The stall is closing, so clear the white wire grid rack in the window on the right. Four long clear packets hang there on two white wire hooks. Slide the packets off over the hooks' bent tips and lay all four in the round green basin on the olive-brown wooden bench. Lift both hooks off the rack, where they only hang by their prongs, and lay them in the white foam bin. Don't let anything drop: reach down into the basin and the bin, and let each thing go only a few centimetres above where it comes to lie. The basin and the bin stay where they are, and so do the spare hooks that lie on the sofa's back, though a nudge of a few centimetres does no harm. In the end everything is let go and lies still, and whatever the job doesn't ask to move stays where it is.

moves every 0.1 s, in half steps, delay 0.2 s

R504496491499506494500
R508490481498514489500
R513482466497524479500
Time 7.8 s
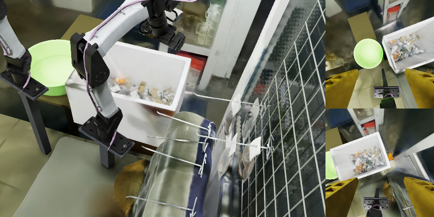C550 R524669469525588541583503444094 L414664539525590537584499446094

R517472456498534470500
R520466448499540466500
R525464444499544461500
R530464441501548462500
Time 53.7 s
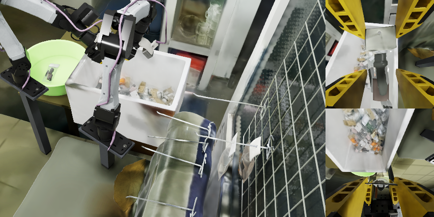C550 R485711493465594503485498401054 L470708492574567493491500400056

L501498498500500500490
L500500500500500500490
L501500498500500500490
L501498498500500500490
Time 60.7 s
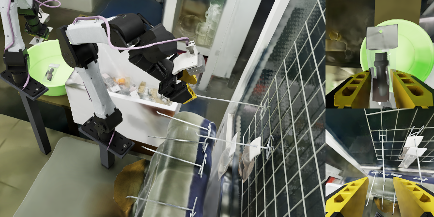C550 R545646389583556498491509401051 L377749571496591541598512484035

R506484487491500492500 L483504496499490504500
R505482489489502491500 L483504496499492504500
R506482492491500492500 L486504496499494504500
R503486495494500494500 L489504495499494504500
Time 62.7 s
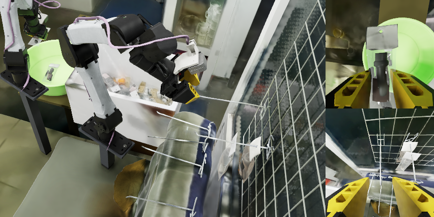C550 R547645387584553495491504400045 L375751571491591540598515489035

R555496489498506506500 L477578509
R555492489497508505500 L479572517509502501490
R558490488497506505500 L480570523510504499490
R561492488498508506500 L482572524510504499490
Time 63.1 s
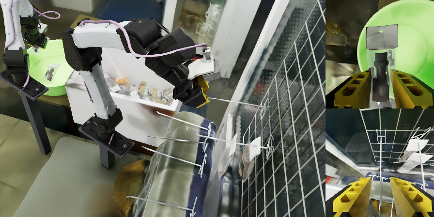C550 R555649386580560496492505400039 L372765569490593536598514489035

R561494488498508506500 L481572526510504499490
R559496491500506507500 L480568534513504499490
R556498492500506507500 L480566537513506499490
R555500493500506507500 L481568536513506499490
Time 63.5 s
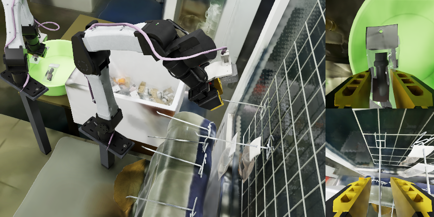C550 R565650385577564495490504401039 L369779568490593535598514490035

R551506495502506508500 L485570531510506499490
R548510496502506508500 L488574526510504499490
R540512498502506508500 L492574523508504498490
R534514499501504506500 L493576522508504498490
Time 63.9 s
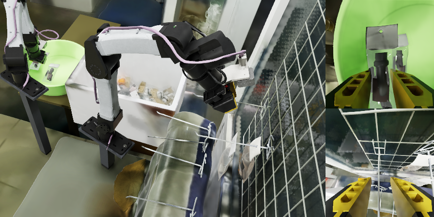C550 R574651383575566494489503401039 L366792570491593536598514489035

R526514500 L497568519508504498490
R523512501 L498560518507504500490
R521506502 L499534516507504500490
R521508502 L499524516506504499490
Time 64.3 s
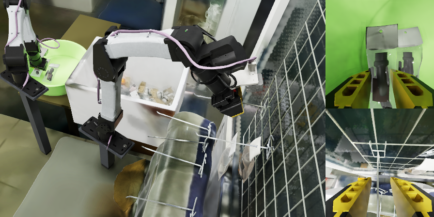C550 R578654383572569493487503401039 L366805570491592537598514489035

R523512501 L499518516506504499490
R521512502502500501492 L499514516506504499522
R518510502502500501492 L500510507504504498522
R515508503502500501484 L502506504501504498515
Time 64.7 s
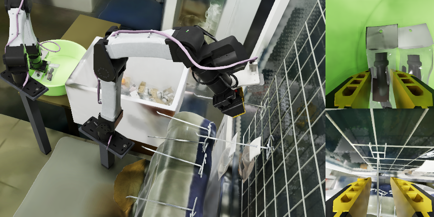C550 R579654382573568493487503401037 L365810572490592539598515490037

R512506503500502500484 L507510497
R512504503500502500484 L507510497
R511504502500500500488 L507510497
R507504500502500501491 L507508497
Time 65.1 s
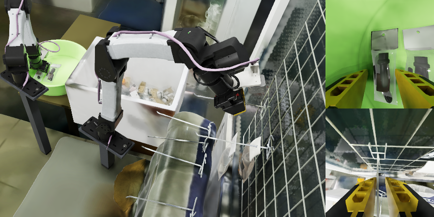C550 R580654383572569493487503401015 L365810573490591540598516490055

R503502499501500498495 L507506497
L505506496
L505506496
L505504496
